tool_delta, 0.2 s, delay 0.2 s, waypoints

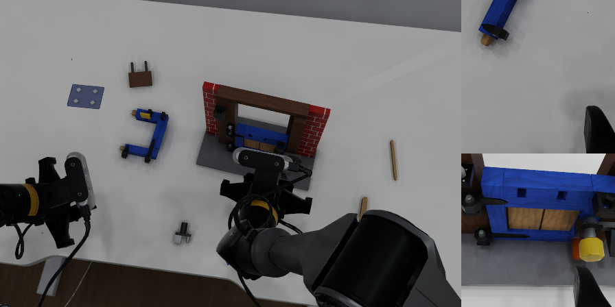R 71 802 303, 23 65 73, 97 -7 -24, 27. L -248 821 265, 39 87 30, 27 21 -94, 19. Camera 886, 0 92 40, 100 0 0

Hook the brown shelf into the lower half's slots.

R537507497513505503501 L506462512512500490501
